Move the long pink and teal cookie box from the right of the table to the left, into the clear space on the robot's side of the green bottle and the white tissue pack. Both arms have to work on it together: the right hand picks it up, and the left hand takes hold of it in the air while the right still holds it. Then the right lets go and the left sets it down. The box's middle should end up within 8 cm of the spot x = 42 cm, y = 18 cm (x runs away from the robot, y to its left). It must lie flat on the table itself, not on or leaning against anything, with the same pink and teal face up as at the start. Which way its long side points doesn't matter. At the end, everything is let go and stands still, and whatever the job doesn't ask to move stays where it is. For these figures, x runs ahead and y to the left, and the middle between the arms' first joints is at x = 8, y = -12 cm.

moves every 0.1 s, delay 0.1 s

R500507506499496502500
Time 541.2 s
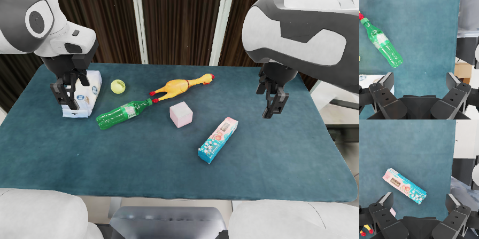C552 R561610345500600499494499400085e555524229 L435610351501600500495500400085e429525232

R499514512499492503500
R499523520498489505500
R498526524498488505500
R499525523498489505500
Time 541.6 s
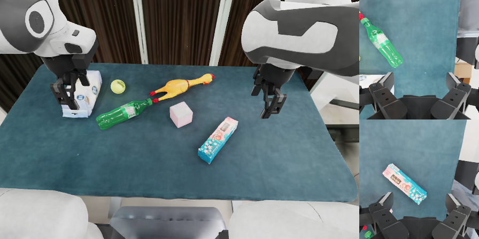C552 R561618351495600496509496401085e557521238 L435610351501600500495500400085e429525232

R499525522499490504500
R498526521499490504500
R497528523498489504500
R498519516498493503500
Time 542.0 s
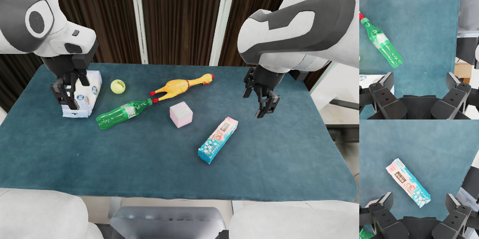C552 R560629359490599493525495403085e559517254 L435610351501600500495500400085e429525232

R498519516499493503500
R498522516499490504500
R497532521498490505500
R499524517499494503500
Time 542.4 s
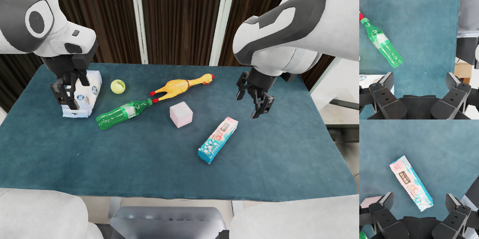C552 R560639366487598489537495407085e559517267 L435610351501600500495500400085e429525232

R498519514499493503500
R496521512499490504500
R496533517498489505500
R497536516498488505500
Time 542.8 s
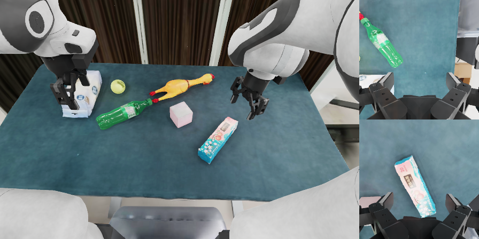C552 R559650371483597485550495413085e558519282 L435610351501600500495500400085e429525232

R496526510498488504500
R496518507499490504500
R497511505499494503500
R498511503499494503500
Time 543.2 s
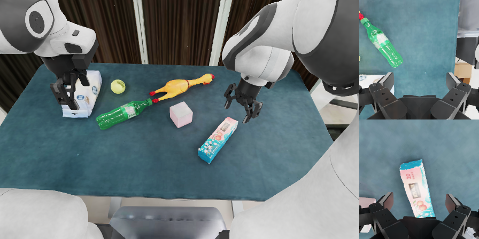C552 R557659374481596481561497421085e557523294 L435610351501600500495500400085e429525232

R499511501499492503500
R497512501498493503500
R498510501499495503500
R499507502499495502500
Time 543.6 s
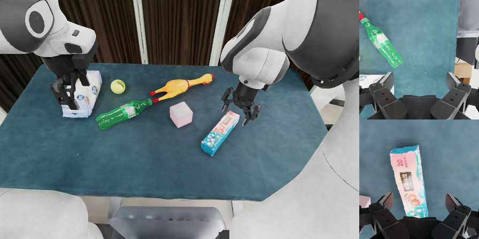C552 R557663374479595477569498428085e556525299 L435610351501600500495500400085e429525232

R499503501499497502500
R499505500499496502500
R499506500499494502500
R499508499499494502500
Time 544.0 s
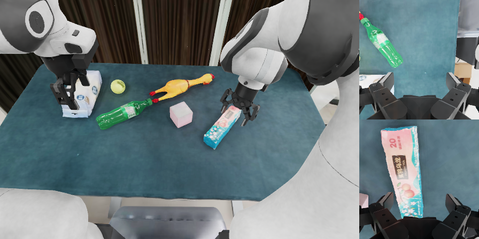C552 R556664374478595476573499432085e556526301 L435610351501600500495500400085e429525232

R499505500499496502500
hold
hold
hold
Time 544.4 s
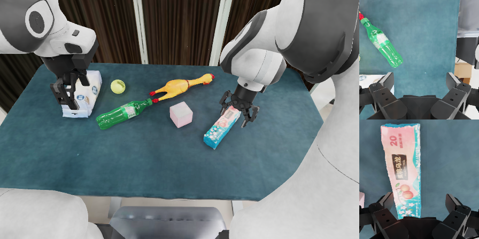C552 R556666374478594474576500435085e557527303 L435610351501600500495500400085e429525232

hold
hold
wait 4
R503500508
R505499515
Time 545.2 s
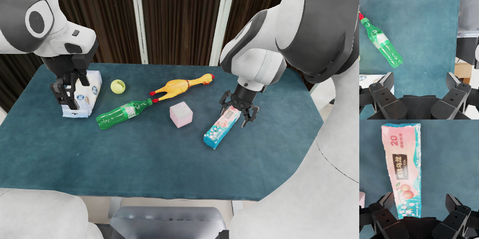C552 R556666375478594474576500435085e557528304 L435610351501600500495500400085e429525232

R508500524
R509501527
R509508527
R507513524
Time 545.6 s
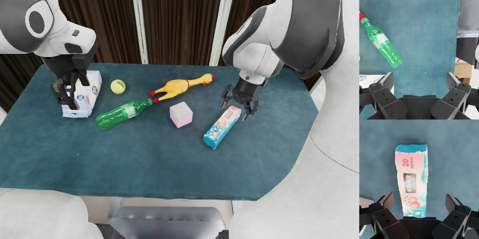C552 R560666385477594474576501435085e557532309 L435610351501600500495500400085e429525232

R504511513
R499511503
R497512497
R497516497
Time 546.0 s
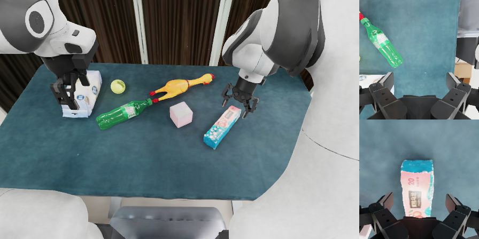C552 R560671388477594473576500435085e558536315 L435610351501600500495500400085e429525232

R498515499501499499500
R498510499
R499507499
R499507498
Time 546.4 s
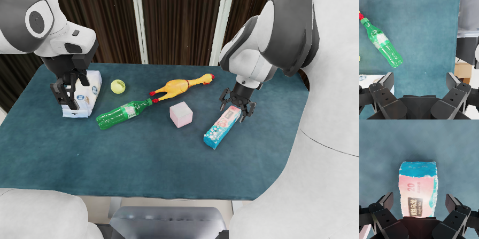C552 R559676387478594474577500436085e557537316 L435610351501600500495500400085e429525232

R499508499
R498508498
R499505499
R500503499500500500460
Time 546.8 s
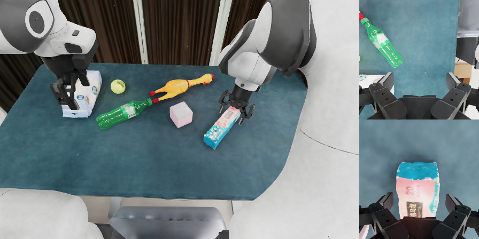C552 R559679387478594473577500436085e557538317 L435610351501600500495500400085e429525232

R500502500500500500460
R500502500500500500460
R500502500500500500460
R500501501500500500460
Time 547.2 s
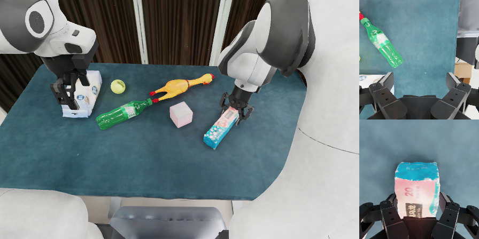C552 R558679386478594473577500436055e557538318 L435610351501600500495500400085e429525232

R500500501500500500460
R500501500500500500460
R500502500500500500460
R500502500500500500460
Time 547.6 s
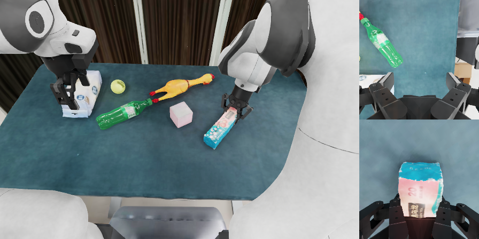C552 R559679387478594473577500436044e557538318 L435610351501600500495500400085e429525232

R500501500500500500460
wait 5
R500493500500503499490 L505503501500500499500
R499484499500507499490 L510505501500500497500
R496470497500510500490 L518509502500499496500
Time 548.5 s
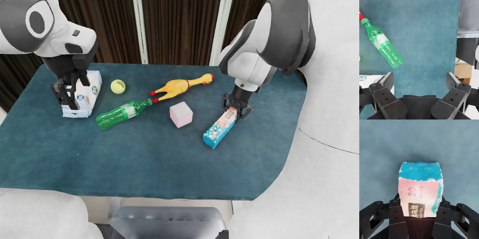C552 R558677387477594474573499432044e557537315 L437611351503600500495500400085e429525233

R493462493500511500490 L520511503500499496500
R493466493500509500490 L519511503500500496500
R486473490500508500490 L519511502500500496500
R481476487500509500490 L519511502500499496500
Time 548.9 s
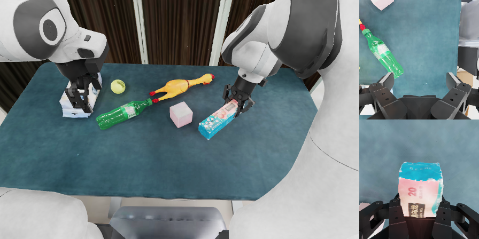C552 R555664385473594478563500422044e557530306 L444615351508600500496500400085e428524235

R477473485500510499490 L522512502500499496500
R486481490501506499490 L514508502
R484489489501506500490 L513509502500500498500
R478493486500508500490 L515510502500500497500
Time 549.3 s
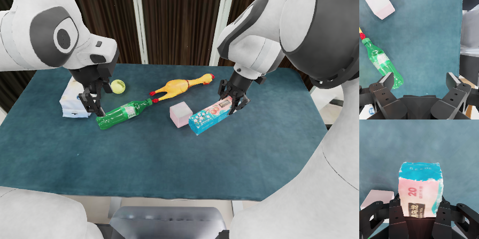C552 R548656381471594481554500416044e555524297 L451619352512599500497500400085e427522238

R468488481500509500490 L521515503499500496500
R479488487500506499490 L513510502
R483494488500506500490 L511508502500499498500
R479497486500509500490 L513508502501499497500
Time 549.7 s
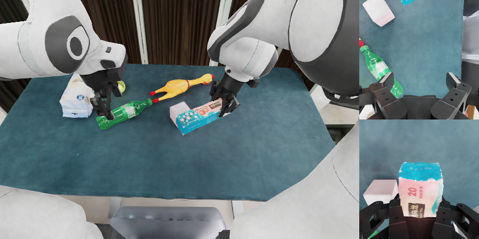C552 R538653376469594484545499411044e554522290 L457623352516599499497500400085e427521242

R467494481501510500490 L518514501500500496500
R478493485501506499490 L511511501
R482496487500506500490 L508508502500500497500
R479498487500508500490 L509507502500499496500
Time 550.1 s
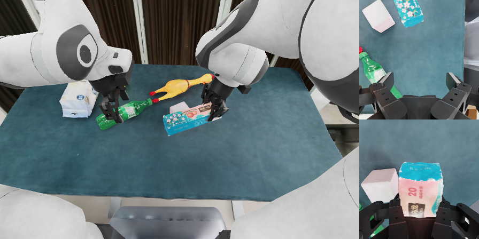C552 R528651370468594487534499406044e553520283 L462627353520598500497500400085e427520245

R467497481501509500490 L513512501500499496500
R477497485501506499490 L508509501
R482498487500506500490 L506507501500500497500
R479499487500509500490 L506507500500500496500
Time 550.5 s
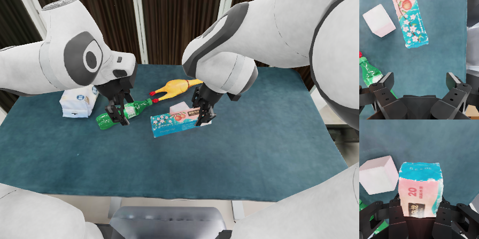C552 R518651365467594491524499403044e552518278 L465630353524597500498500400085e427519248

R468498481501510500490 L508511500500500496500
R478498485501506499490 L506508501
R485498489500505500490 L504504501500500497500
R486498492500507500490 L503503501500500497500
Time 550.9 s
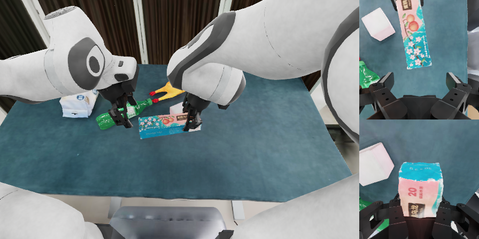C552 R508650360466594495514499401044e551518274 L467633353528596500498500400085e426519250

R480498488501506500490 L503505500500500497500
R483499488501505500490 L503505501
R490499492500505500490 L503503501500500498500
R495499496500503500490 L502502500
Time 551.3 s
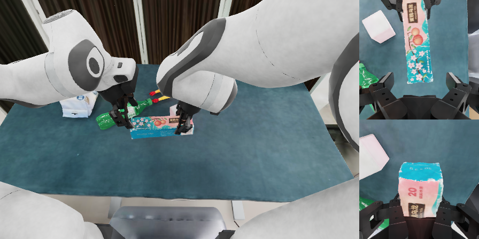C552 R501650356466594498506500400044e550518272 L468635353530595500499500400085e426519251

R494498495500502500490 L502502500
R494498495500503500490 L501503500500500498500
R494498495501503500490 L501503501
R493499495501503500490 L501503501
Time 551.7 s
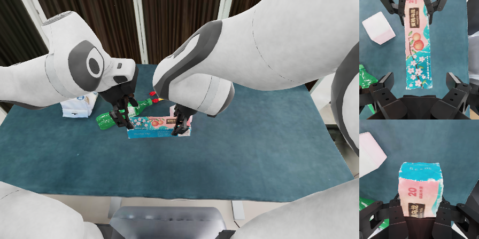C552 R498650355466594499502500400044e550518271 L468635353533595500499500400085e426519252

R494499495500504500490 L502502500500500499500
R496499496500503500490 L502502500
R498498497
R499499498
